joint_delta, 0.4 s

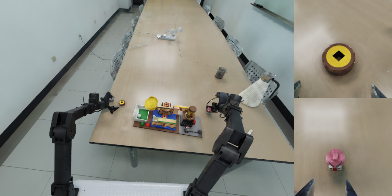R joints -31 115 95 -25 -15 -16, 494 -546 134, 70 -12 -70, -16 -99 1, 33. L joints -2 133 94 -1 39 30, 573 177 41, 57 -64 -51, -76 -65 -2, 78. Camera -64 -69 820, 67 0 -74, 2 -100 2

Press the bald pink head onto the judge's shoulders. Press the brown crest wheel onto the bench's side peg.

R498524496522486494500 L500502503505507496501
